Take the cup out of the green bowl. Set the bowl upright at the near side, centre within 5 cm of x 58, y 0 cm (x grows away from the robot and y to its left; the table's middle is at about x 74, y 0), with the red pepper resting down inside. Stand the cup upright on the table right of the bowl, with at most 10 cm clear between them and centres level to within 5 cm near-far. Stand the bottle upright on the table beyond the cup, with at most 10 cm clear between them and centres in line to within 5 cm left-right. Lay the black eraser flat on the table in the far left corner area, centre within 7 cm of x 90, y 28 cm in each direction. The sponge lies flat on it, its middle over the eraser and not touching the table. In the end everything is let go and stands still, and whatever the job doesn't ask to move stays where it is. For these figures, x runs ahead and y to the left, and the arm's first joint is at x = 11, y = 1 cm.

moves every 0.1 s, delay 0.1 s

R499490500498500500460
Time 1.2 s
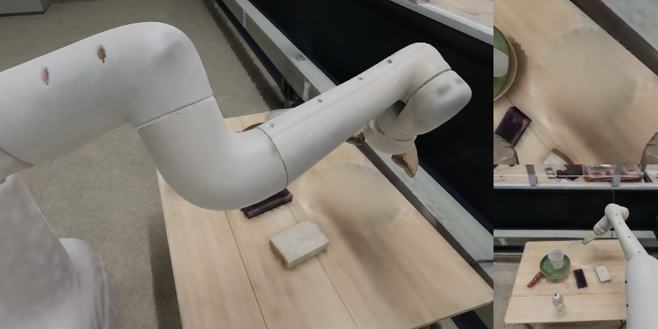C538 R568619409503589545412481544172e478552345

R498479501497500500460
R489463504493500500462
R480455507489500500481
R468453511486499499493
R458457513484499499500
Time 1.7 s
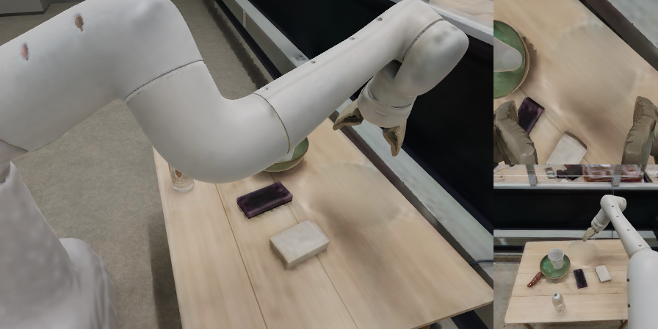C538 R563607409502593536413484546121e476543346

R448471515484499500500e479446500
R444484517484499500500e479449503
R449497514485499499500
R454504515489499499500
R465506512493499500500
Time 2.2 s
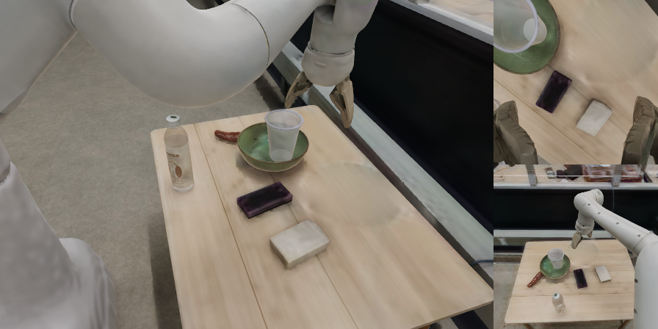C538 R535598417501600506413498549121e467520346

R475505510496498500500e493483507
R488502505e495487505
R497498501
R501499500
hold
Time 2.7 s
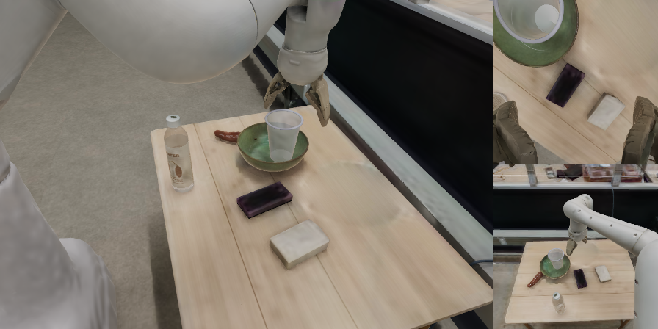C538 R526600420501600501412500547121e464515348

hold
R500502510500499500529
R500505520500497500529
R499511537500492500517
R499516548500488500500e514507538
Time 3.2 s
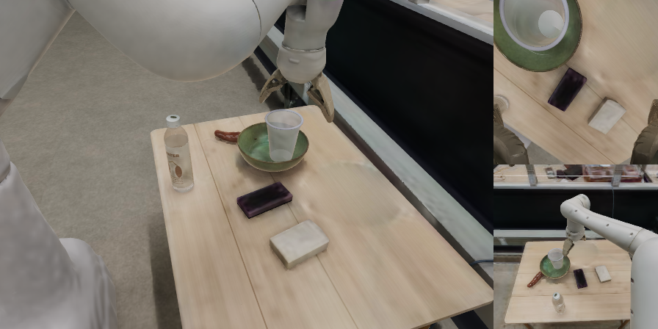C538 R527601425501600501410501545148e466516352

R497522557500485500500e515510546
R497525559499483500500
R497531551499485500500
R497535541500488500500
R498531523500492500500
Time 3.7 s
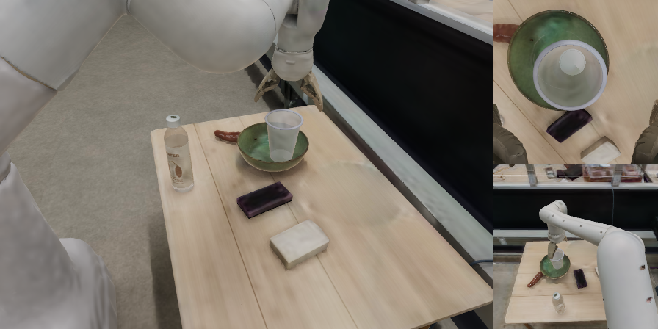C538 R525613450502600501402501520149e473523371

R499526509500496501500
R500515502
R500506500e499497504
Re498494503
hold
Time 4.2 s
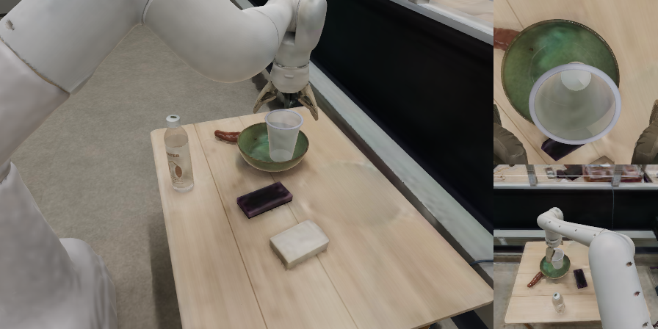C538 R525622454500600502401500516149e475527376

hold
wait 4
R500509500
R500518500
R500520499
R500517498
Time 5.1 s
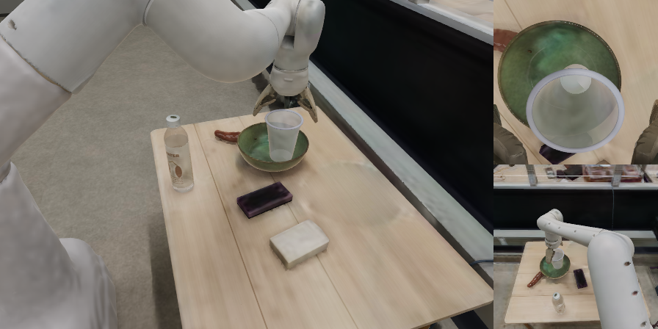C538 R525625455501600502401501514149e475528377

R501509498
R501504498
R501501498
R501501498
R501501499
hold
R501501499
R501501498
R501501498
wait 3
R500501499499501500460
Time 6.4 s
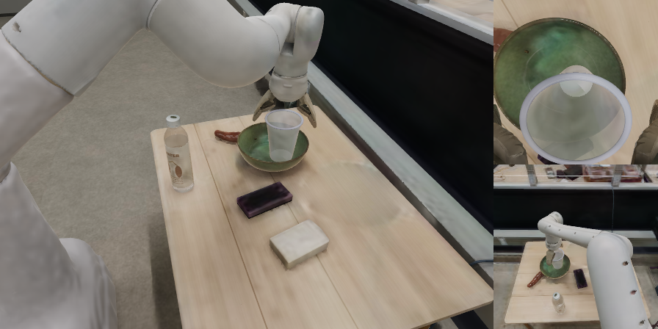C538 R525628455501600502401500514149e476529377

R500500499500500500460
R500500500500500500460
R500500501500500500460
R500499501500500500460
R500499500500500500460
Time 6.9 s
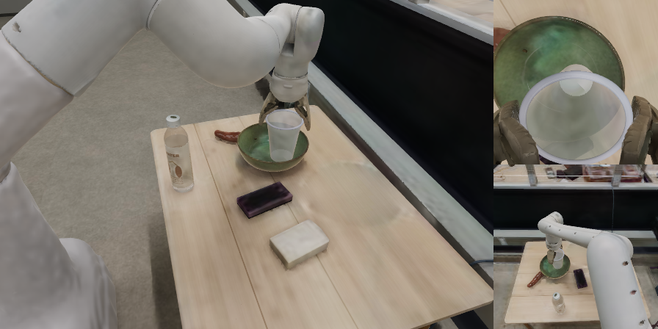C538 R525629454501600501401501515115e476529377

R500490500500500500460
R499481501
R500466502
R500457502
R500462503
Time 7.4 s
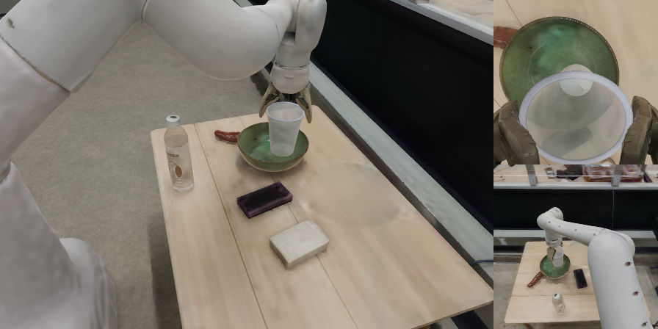C538 R525620454500600501401500516115e475526376

R500472503
R499485502e495489503
R499494502e496492503
R500498501
R499499502
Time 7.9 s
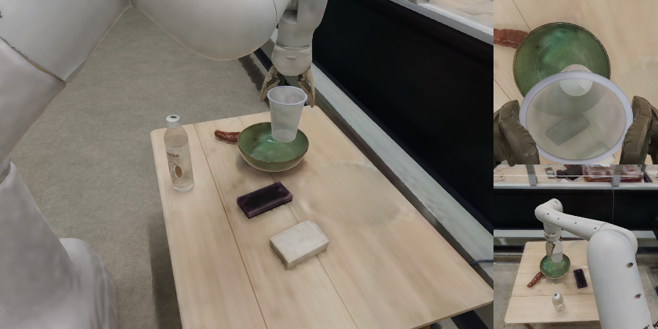C538 R525611454501600501401501516115e472521377

R499499502
R499499502
R499499502
R499499501
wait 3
R497496489
R494493477
R491489456
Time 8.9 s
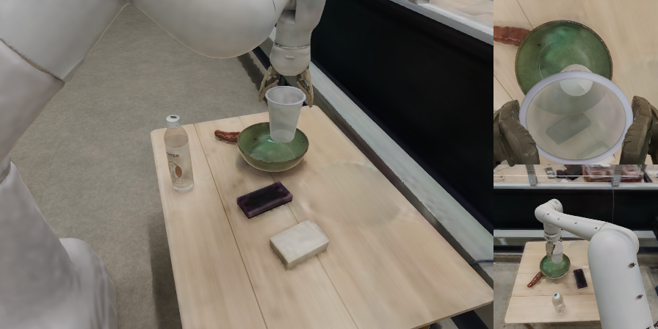C538 R524610452501600501401501515115e471519374

R488486442
R487487431
R486490429
R485495427
R485498427
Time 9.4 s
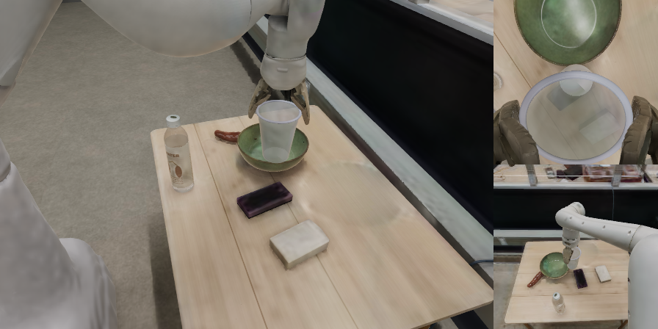C538 R517606422501600501401500514115e461509350

R484503428
R484507428
R484512429
R484515429
R483519431
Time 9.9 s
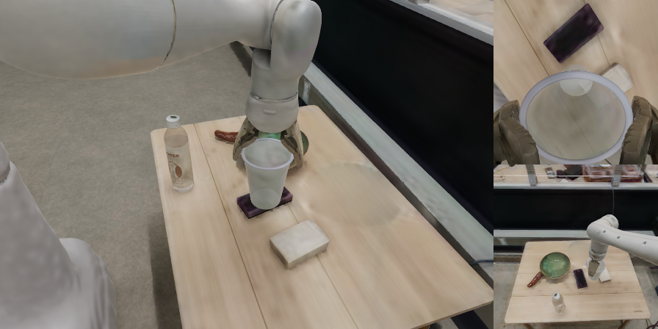C538 R509610387501600501401501514115e446503327

R483522432
R485529439
R487535445
R491534464
R495531480
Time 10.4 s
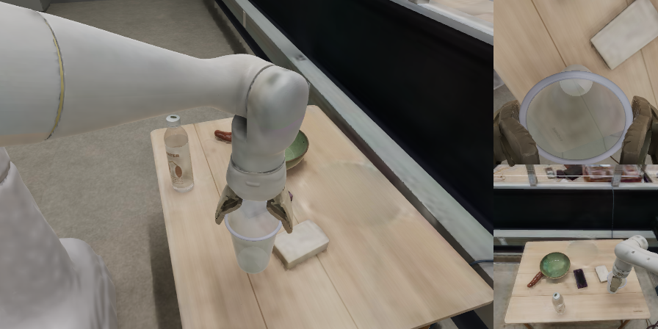C538 R502623358501600501401501515115e436504312

R498524494
R498518497
R499509499
R499503499
hold
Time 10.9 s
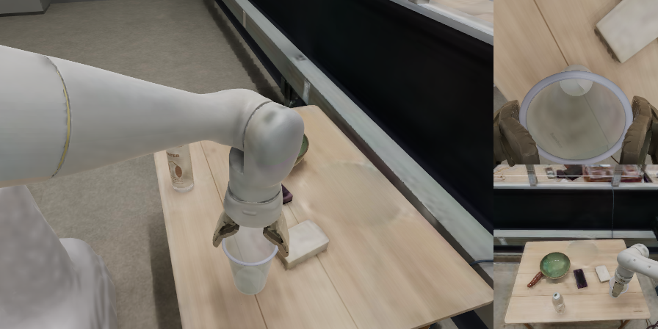C538 R501632355501600501401501515115e438508310

hold
R500501499500500500528
R500501499500500500528
R500500500500500500522
R500500500500500500505
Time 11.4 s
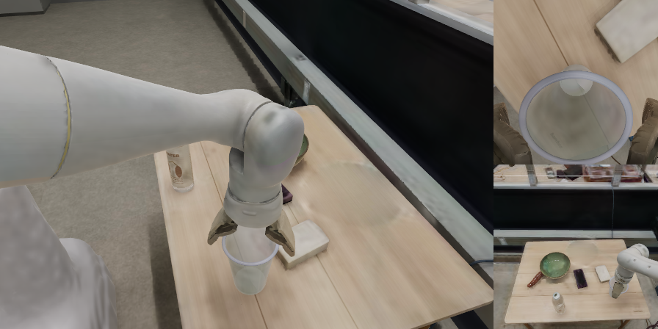C538 R501632355501600501401501515139e438508310

R500489500
R500479500
R502470504500502499500
R503467509500505499500
R506477527500510499500
